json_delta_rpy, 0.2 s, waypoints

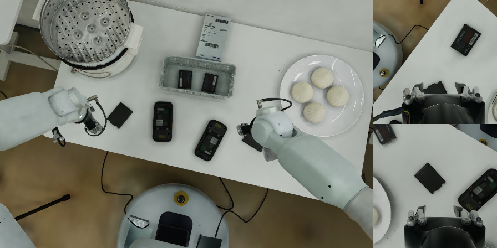R 497 -180 115, 13 3 -99, -43 90 -3, 63. L 408 344 75, 3 -6 -100, 79 62 -1, 70. Camera 317 -4 1233, 12 3 -99, 22 -98 -1

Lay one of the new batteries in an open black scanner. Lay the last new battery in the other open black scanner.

{"right": {"position": {"x": -11.2, "y": -28.3, "z": -7.8}, "rotation": {"roll": 0.1, "pitch": 0.6, "yaw": 1.8}, "grip": 0.70}, "left": {"position": {"x": 0.2, "y": 13.7, "z": 0.9}, "rotation": {"roll": 0.2, "pitch": 0.0, "yaw": -2.6}, "grip": 0.77}}
